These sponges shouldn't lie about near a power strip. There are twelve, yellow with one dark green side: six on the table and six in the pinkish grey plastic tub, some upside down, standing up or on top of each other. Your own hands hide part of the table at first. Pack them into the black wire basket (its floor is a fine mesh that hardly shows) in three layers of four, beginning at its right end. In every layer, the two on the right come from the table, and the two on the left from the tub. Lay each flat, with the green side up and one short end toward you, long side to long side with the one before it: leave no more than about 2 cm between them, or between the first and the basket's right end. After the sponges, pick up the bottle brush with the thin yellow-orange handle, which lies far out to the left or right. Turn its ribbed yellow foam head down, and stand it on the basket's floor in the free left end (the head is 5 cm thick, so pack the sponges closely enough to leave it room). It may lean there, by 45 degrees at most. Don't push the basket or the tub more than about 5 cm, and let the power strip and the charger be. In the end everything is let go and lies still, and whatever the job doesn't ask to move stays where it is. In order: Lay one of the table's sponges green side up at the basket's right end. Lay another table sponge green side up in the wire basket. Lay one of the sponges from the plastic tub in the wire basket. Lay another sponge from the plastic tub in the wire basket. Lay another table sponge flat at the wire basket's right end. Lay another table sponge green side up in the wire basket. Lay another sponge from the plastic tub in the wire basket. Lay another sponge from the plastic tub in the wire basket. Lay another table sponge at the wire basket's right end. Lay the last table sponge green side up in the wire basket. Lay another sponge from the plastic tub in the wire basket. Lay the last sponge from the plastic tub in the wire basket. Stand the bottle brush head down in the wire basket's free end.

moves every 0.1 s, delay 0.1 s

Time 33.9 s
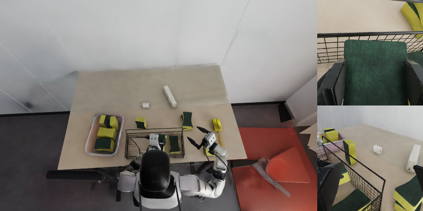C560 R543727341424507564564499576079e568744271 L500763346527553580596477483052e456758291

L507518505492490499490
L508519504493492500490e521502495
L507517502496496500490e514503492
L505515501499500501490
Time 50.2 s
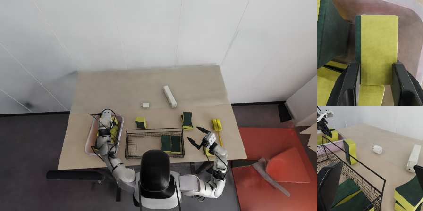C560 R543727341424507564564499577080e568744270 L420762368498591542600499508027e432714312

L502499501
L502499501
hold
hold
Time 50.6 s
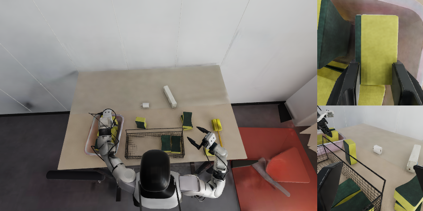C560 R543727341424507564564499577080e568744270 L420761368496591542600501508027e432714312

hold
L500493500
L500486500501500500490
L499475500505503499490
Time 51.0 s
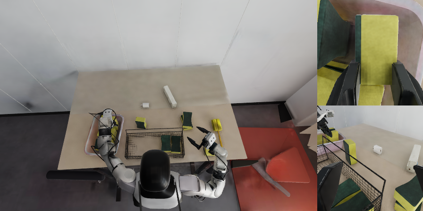C560 R543727341424507564564499577080e568744270 L421760368497591542600500507027e431714311

L498468500509506497490
L504464501513511494490
L509467500513514493490
L514470499514517493490
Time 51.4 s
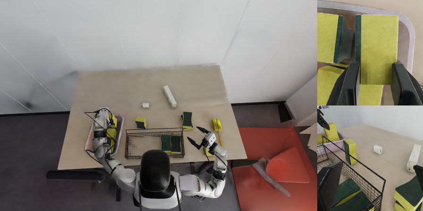C560 R543727341424507564564499577080e568744270 L419750368503586551600496500027e428711308

L517471498514518493490
L521474496513519492490
L524474497514519492490
L527477496513520492490
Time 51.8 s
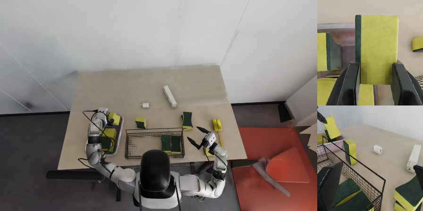C560 R543727341424507564564499577080e568744270 L425741366524575561596488476027e422709299

L529477496513520492490
L530477495513521492490
L529479494513520492490
R494501499497496502500 L530479492513520492490
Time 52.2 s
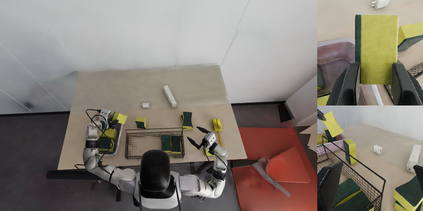C560 R543727341424507564564499577080e569744271 L434736364544566561588485454027e420709295

R488503499493492504500 L531479491513520492490
R482505498490488506500 L531479490513521492490
R480506498489487507500 L531480489513521492490
R479506496488487508500 L529481487513520492490
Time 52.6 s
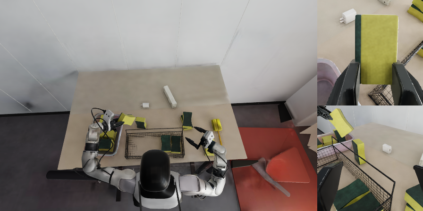C560 R539728341418508556557508582080e569743273 L445732360564554555572484432027e419710292

R478506495487486508500 L529482485513520493490
R477506494486485508500 L529483483513520493490
R476506493486485509500 L529485482512520493490
R476506491485485509500 L529489480512520493490
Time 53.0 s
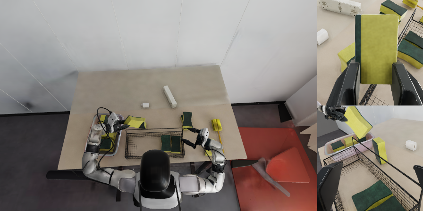C560 R531730339409508540541525588080e570742278 L456729354580542542551488415027e418712290

R477505490485484509500 L529491479512521493490
R477504489484484509500 L528494476512521492490
R478503488484485509500 L527495476513520492490
R478502487484485509500 L526497474513520493490
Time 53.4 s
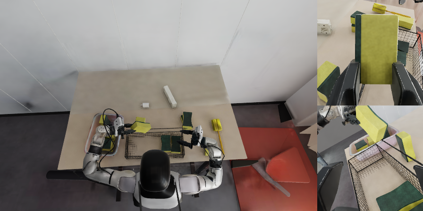C560 R522732335402504520520546587080e569742283 L467729345593530522524495403027e418716289

R479501486484485510500 L526498473513520493490
R480500485484484510500 L524500472513519494490
R481499485484484509500 L523502471513519493490
R483499485484485509500 L523502471513519493490
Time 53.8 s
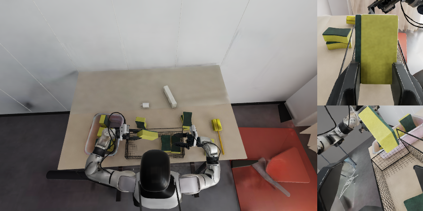C560 R516733331400496505502561580080e567742286 L476730336598521504502506400027e418721289

R484498485484485509500 L523503472512518493490
R486497486485485508500 L523505473512517493490
R487496487486485507500 L522507475511516493490
R491497491490490505500 L514504484508511496490
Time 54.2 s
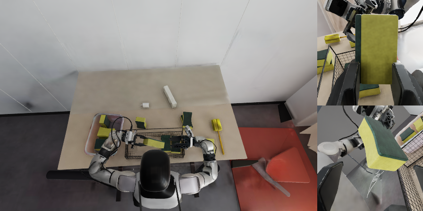C560 R511733326401487489483573566080e565743290 L485731326598513483481521404027e420727291

R493498493492490504500 L513504488506508497490
R494497494494490503500 L513503491506507496490
R494498495495491502500 L515503491507508495490
R496499496496493501500 L510502494506505497490
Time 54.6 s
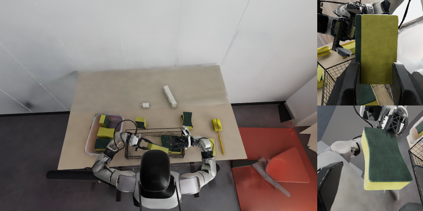C560 R509732324404482479473579555080e564742293 L491733320595509472470530410027e423732293

R499499498498494500500 L508502496504504498490
R500499499500495499500 L507501497503503498490
R501500500501495498500 L508500497503503497490
R502499500502495499500e505488506 L507501497503503497490
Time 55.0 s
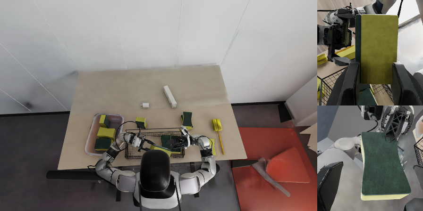C560 R509732323405482473470580552080e564740295 L494734319594509467466535412027e425735295

R502499500502495499500e505487506 L507500497504503497490
R502498500501496500500 L507500498504503497490
R500497500501496501500 L504500499503502498490
R500497501
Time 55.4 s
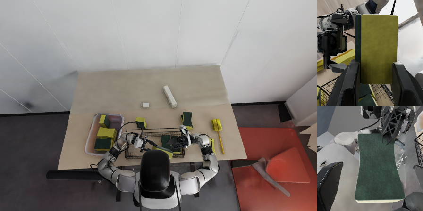C560 R510733323406484469470580551080e566737296 L496735318593508464464539415027e427737296

R499498501
R499498501
R499497501
R500497501
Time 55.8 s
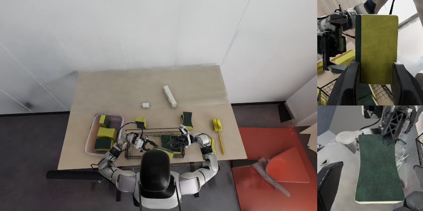C560 R510733323407485468469580551080e565737297 L496735318593508464464540416027e427737296

R500498500
hold
hold
R490501496500499500500
R481502492500498500500
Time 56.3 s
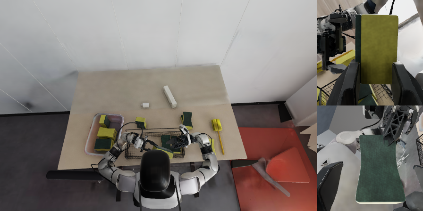C560 R509733323407485468470580552080e565737298 L496735318593508464464540416027e427737296

R479501489501493498500
R484500489503490496500
R486502488503490495500
R487504487502493496500
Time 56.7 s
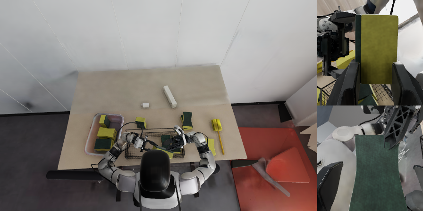C560 R504733320409489460467579552080e563738300 L496735318593507464464540416027e427737296

R489504488501495497500
R490501491501496498500
R491499493500496499500
R491498494500497500500e499497504
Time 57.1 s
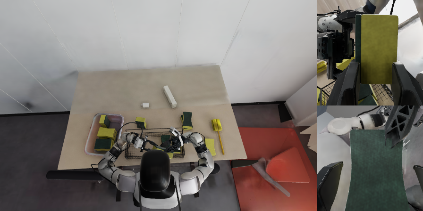C560 R500734317411494455468579552080e561738301 L496735318593507464464540416027e427737296

R494499495e500497502
R494499495500498500500
R493499495
R494498495
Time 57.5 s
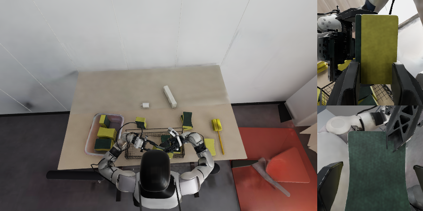C560 R498734316412495453468579552080e561738302 L496735318593507464464540416027e427737296

R496498496499498501460
R498498498499499501460
R499498499499499501472
R499499499499499500488
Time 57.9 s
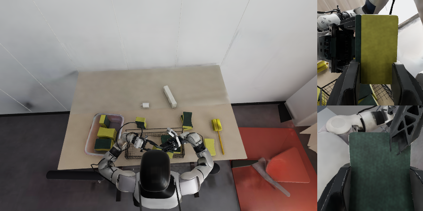C560 R497734315412495452467579551050e561738302 L496735318593507464464540415027e427737296

R499499499499499500488
R499500499499499500488
hold
hold
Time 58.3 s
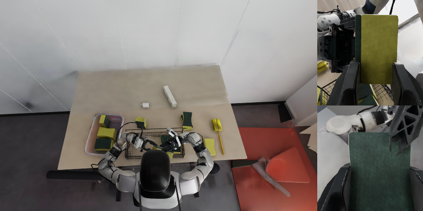C560 R497734315412495452467580551050e560738302 L496735318593507464464540415027e427737296

L501500499500500500522
L501500499500500500522
L500500500500500500515
hold
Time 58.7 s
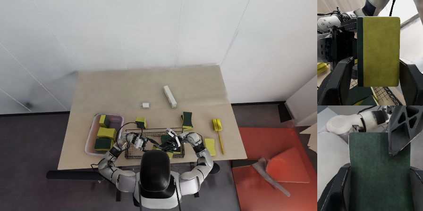C560 R497734315413494452467580550050e560738302 L496734318593507464464540416047e427737296

hold
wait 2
R507500504500504501490 L493500503500499502500
R513500507500507503490 L487500505501499503500
R514501510501512502490 L477498511501495505500
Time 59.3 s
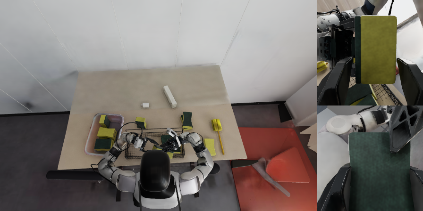C560 R498734316411493455468580551050e561738301 L495735318593509464463539416047e426736296

R512502511504515500490 L470498515501492506500
R506503510506518496490 L467500519499488508500
R501504508508518494490 L469500523498484507500
R496504507508517493490 L470501526496481507513
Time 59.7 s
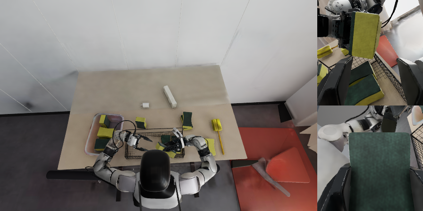C560 R501736319405497470480579558050e564739295 L485735323595517474469537412048e423731293

R493506508508518491490 L471501527495479506513
R489507510508518490490 L472501529495478506513
R487507511508517489490 L471502529495478506507
R485508513508517488490 L470502530494478506500
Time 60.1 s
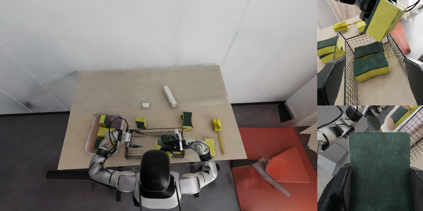C560 R497739323401513494506573568050e564743291 L474736333597525499491529405066e419725289

R484509514508517488490 L469503530494478506500e495482494
R484510514507517488490 L467503529493478506500e496483495
R483511514506517488490 L466504528493478506500
R483510514505517487490 L465504527493477505500
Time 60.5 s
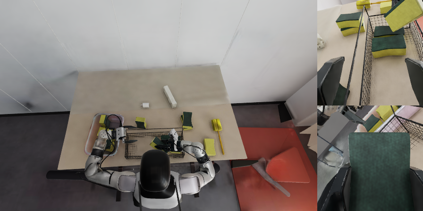C560 R492743328406528517532563571050e562745292 L464738343592533520513521403066e418720287

R483510513505517487490 L464504527493477506500
R485511512504517487490 L463503526493477506500
R486511511504517487490 L461503525493477506500
R488511511503517487490 L460504522493477506500
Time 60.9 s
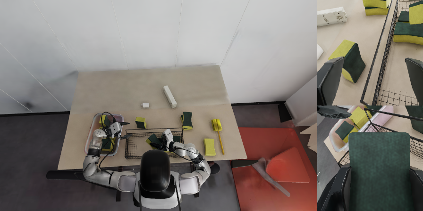C560 R486745334417541538556551565050e556747296 L453739352582542539536515408066e417717287

R489512510503518487490 L459505521493477506500
R492515510503519487490 L459505520493477506500
R494516511503519487490 L458505519493476507500
R497518510503519487490 L457506516493476507500
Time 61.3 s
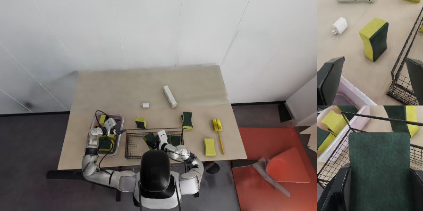C560 R483749337432550554573541555050e549749299 L442741358569549553555511418066e417715287

R498519509503518488490 L456506514493476507500
R501520507504518488490 L456506512494476507500
R502520505504517489490 L456507511493476507500
R503519503504516490490 L458507509493476507500
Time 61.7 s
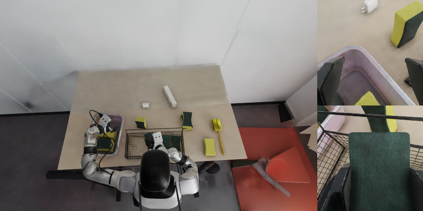C560 R482755340452556568588528539050e540752299 L430743363550557565575510434066e418714289

R503518502504515491490e480511484 L458506508494476506500
R502511500503510494490e485509485 L461509505493476506500
R502505499502505497490 L464508505493477505500
R502501499 L474506502495484504500
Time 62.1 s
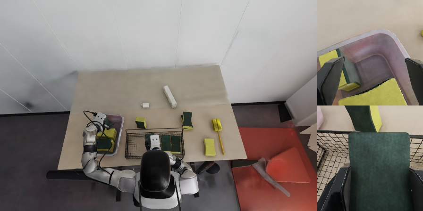C560 R483760341468557576595519526050e535755295 L418745367528565571589511455066e418713291

R500501498 L476506500495485504500
R499500498 L477505500495485505500
R499500498 L478504501495485505500
R499500498e494504491 L484504499496490504500
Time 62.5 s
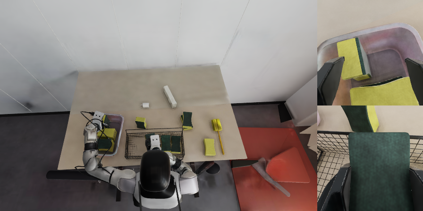C560 R483760341469557576595518525050e534756294 L411746368512570571595512472066e419713294

R499500498e493504491 L485504498495490503500
L486504499495488503500
L485505499494487504500
L487504497496490504500
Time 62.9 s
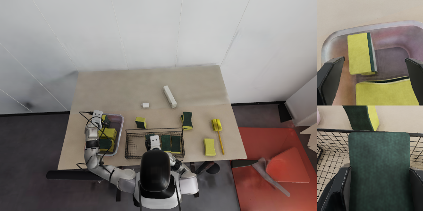C560 R483761341469557576595518525050e533757292 L408748369503574568598513482066e421713297

L489504497493489504500
Re493503493 L491504498491487504500
Re492503492 L492504495488487504500
L489505489485488505500
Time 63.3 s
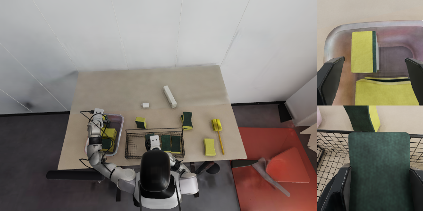C560 R483760341469556576595519525050e532757291 L408748369494579561599514492066e423713302

L489504490489492504500
L490504492494495504500
L491503494497497503500
L494500497499499502500
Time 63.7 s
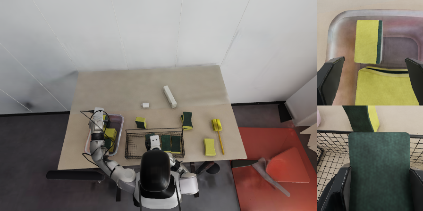C560 R483760341469556577595518525050e531757291 L407749367489583554599516497066e426711305

L495499498
L495499498
L495499498
L496499499
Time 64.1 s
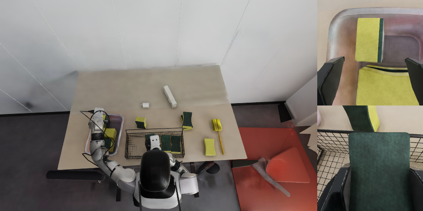C560 R483760341469557576595518525050e531757290 L406749367488584553599516497066e426711305

L498500499
hold
hold
hold
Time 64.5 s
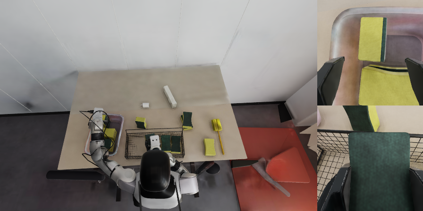C560 R483760341469557576595518525050e531757290 L406749367487584553598517497066e425711305

R503510502497502498490 L499504504501500501500
R506521503494504497490 L497507508503501502500
R509528504491506496490 L496515509
R510528504491506496490 L497522508501501500500
R508518503494504497490e499501496 L499515505e504507505
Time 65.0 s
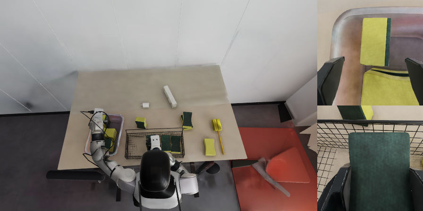C560 R486768342475564573597516519050e531758289 L404754369486583555598519497066e426713305

R507516502496504498490e498502495 L498513503
R508516502496505497490 L498516502
R507514502496504497490 L499516504499500500500
R503507502497502499490e501499502 L499509504e504503504
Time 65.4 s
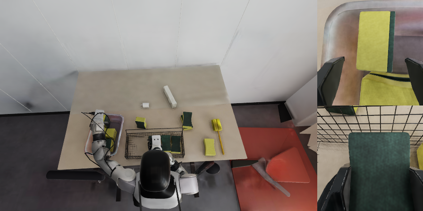C560 R488773342480568570598514513050e531758287 L403759369486583554598518497066e427716307

R503505501498502499490 L499508502
R501502500 L500505502498500500500
Re501499502 L502503503e505499506
L500502501496499501500
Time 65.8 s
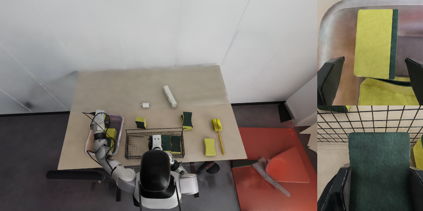C560 R489774343483569570598514510050e531758288 L403761370486584553598518497066e428716308

R501500500 L500501501497500501460
R505500500 L501501500498500501460
R507500500 L500501499499500500460
R508498500 L502500501500501500477
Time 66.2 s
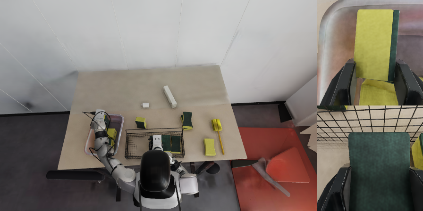C560 R490774343483570570598514511050e531758288 L403761370486585551598519497029e430716310

R506499500e499502494 L500501499500500500483
R500500500500500500519e494502495 L500500500500500500484
R500500501500500500519e497500499 L501500500500500500484e501500501
R498500501501501499513 L500500500500500500484
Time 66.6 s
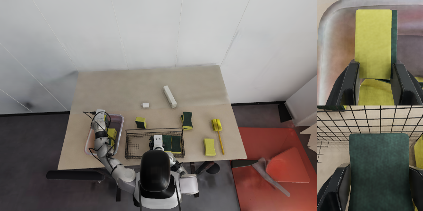C560 R490774342482570569598515512061e531759287 L403761370485585551598519497027e430716310

R497500500
R497500500
R498499501
hold
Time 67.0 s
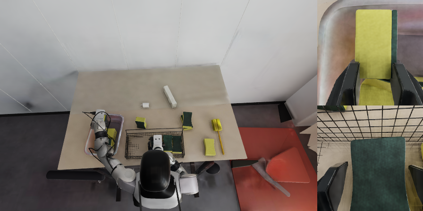C560 R490774343483570570598514511068e531758287 L403761370485585551598519497027e430716310

hold
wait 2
R500493499502499500505 L501493500501500500490
R501486499503499501505 L501486500502500500490
R502477498507496502505 L503474500505502498490
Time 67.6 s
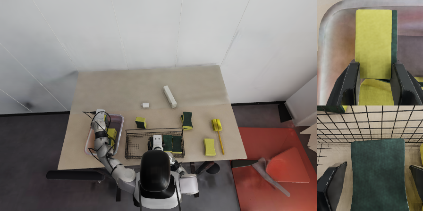C560 R490773343483569571599513511072e531758287 L403760370485585551598519496027e429715309

R504472499510493503500 L504465500507503496490
R508473500511490502500 L513459499509506492490
R509477501511488502500 L520460497509508488490
R507484500508490502500e517499499 L519469497507507489490
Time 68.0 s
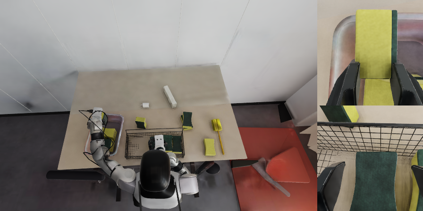C560 R492764343474559577596513523075e536758288 L405747369493580559599514493027e426711305

R508485499508488501500e520497499 L525475497506508487490
R510485498508485499500 L530476497506511485490
R512483497509482497500 L536476495507513483490
R509481495508481497500 L538481494506514482490
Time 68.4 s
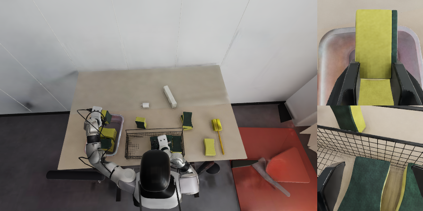C560 R495759342461551576591509541075e545756289 L414739368513576564598499482027e423709301

R507478494508481496500 L542483494505515480490
R507477494507481495500 L542483494504515480490
R506473494508482493505 L541483492504515481490
R506470495508483492505 L541483490503514481490
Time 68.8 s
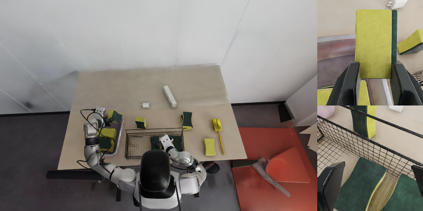C560 R497751340446547570578498562077e554749294 L428735365540568561591479465027e422709299

R502466496510485492500 L542483489503515481490
R501465497512488492500 L542482489502515480490
R495467500514491493500 L541483487501515481490
R492471503515494493500e501474522 L542483486500516481490
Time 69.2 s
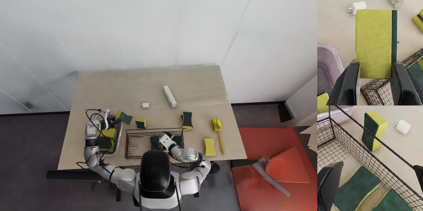C560 R496740339439543566566482573079e558741301 L441732362561558555579463451027e421710298

R487479504515497493500e494480521 L543486484499517482490
R483487502514497493500 L542488484498517482490
R484491503514499495500 L540493484497516483490
R489491507515502495500 L539496484497516484490
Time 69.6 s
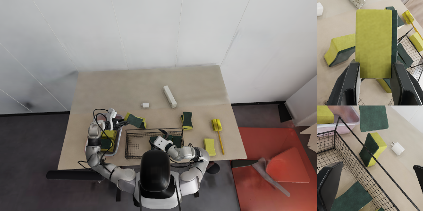C560 R489732338436535568558464573079e555735309 L455729357580545539560448439027e422712299

R496494508510503497500 L535501486497514486490e506517509
R501496507505503498500e502491504 L529502489497512489490e506517508
R505497506502503499500e507491501 L522503492498509492490
R504497505 L512500495499505495490
